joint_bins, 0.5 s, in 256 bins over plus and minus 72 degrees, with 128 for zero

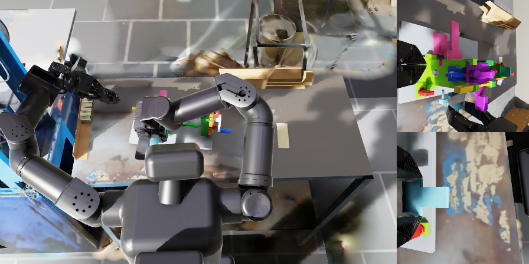R joints 63 -173 -72 -110 -6 17 73, 368 95 100, 26 -3 -96, 11 99 0, 58. L joints -103 57 -111 -65 65 -10 -84, 510 247 169, -10 -81 -57, -99 12 0, 0. Camera -323 -65 1276, 52 -1 -85, -2 -100 0

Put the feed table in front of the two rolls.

132 129 125 130 133 127 132 109 128 128 128 128 128 128 128 0
